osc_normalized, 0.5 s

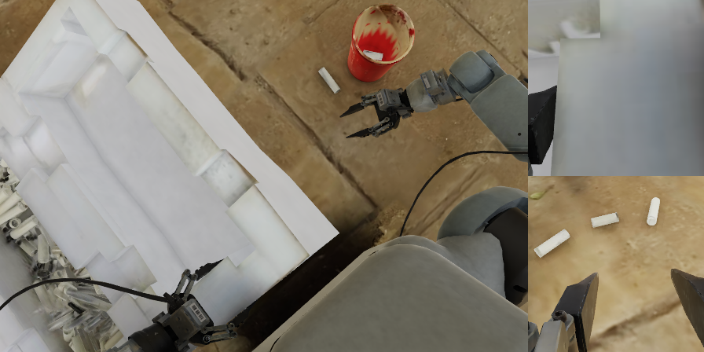R 303 -364 181, 37 75 -54, 90 -44 0, 52. L 178 53 485, -2 -91 -42, -100 3 -1, 82. Camera 143 30 1331, 16 -14 -98, -65 -76 0

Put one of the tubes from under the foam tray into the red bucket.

[-0.020, 0.036, -0.002, 0.030, -0.011, 0.016, -0.02, -0.003, 0.011, 0.013, -0.008, 0.006, 0.003, -0.40]
